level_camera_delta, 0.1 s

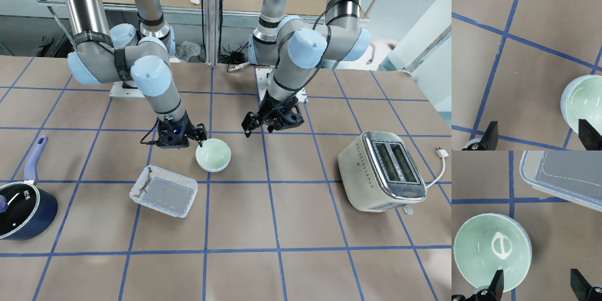R -92 579 350, 18 98 2, -98 18 -3, 77. L 142 528 376, -15 99 -5, -92 -16 -36, 87. Camera 706, 5 87 50, 100 -6 0

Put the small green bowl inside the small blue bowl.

R482456499500500500511 L500500500500500500501
